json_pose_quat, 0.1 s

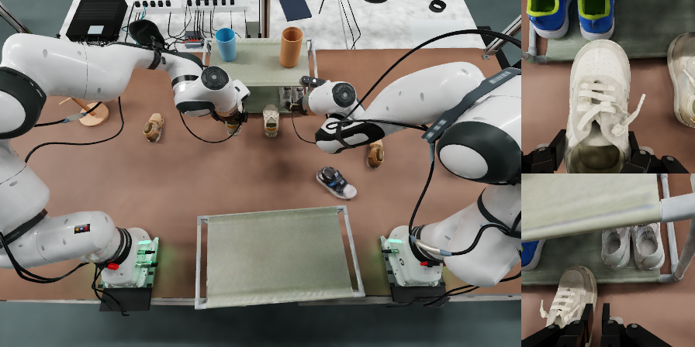R 549 -110 118, 49 29 -82, 5 -95 -30, 14. L 488 140 118, 26 -2 -97, -8 -100 0, 64. Camera -50 18 932, 35 1 -94, -1 -100 -1
{"right": {"position": [0.549, -0.110, 0.118], "rotation": [0.156, -0.955, 0.015, -0.254], "gripper": 0.014}, "left": {"position": [0.488, 0.140, 0.118], "rotation": [0.005, 0.991, -0.038, 0.131], "gripper": 0.064}}

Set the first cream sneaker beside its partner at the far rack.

{"right": {"position": [0.557, -0.130, 0.104], "rotation": [0.202, -0.932, 0.006, -0.302], "gripper": 0.000}, "left": {"position": [0.511, 0.084, 0.079], "rotation": [0.003, 0.988, -0.034, 0.153], "gripper": 0.024}}
